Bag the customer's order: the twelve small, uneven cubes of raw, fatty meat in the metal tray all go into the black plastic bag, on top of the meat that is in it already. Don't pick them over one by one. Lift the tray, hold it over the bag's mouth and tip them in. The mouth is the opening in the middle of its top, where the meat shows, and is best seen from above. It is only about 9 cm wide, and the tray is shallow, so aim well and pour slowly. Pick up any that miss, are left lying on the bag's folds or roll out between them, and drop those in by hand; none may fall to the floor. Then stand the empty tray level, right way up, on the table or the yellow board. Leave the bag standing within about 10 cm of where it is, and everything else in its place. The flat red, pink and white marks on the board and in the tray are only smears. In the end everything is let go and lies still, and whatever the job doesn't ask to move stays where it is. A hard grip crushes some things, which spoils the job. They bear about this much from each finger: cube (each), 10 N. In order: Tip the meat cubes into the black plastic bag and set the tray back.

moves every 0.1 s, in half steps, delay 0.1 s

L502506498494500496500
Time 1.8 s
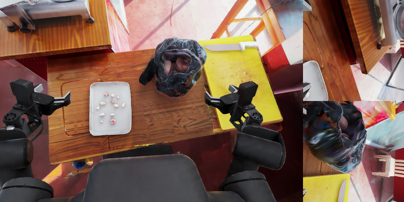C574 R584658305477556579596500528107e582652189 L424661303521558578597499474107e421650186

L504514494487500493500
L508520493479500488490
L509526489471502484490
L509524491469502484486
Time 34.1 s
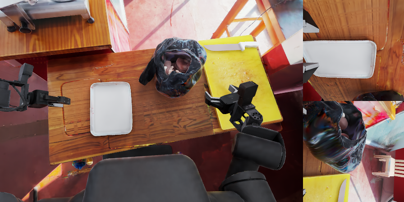C574 R584658305477556579596500528107e582652189 L425679291565575505575434505053e375594226

hold
hold
hold
hold
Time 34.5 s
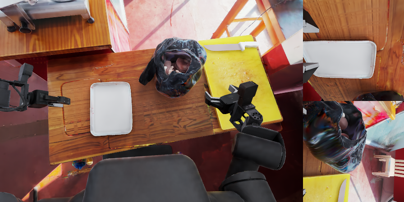C574 R584658305477556579596500528107e582652189 L425679291565576505575434505053e375594226

hold
hold
hold
hold
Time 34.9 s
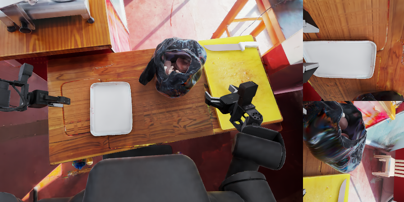C574 R584658305477556579596500528107e582652189 L425679291565576505575434505053e375594226

done
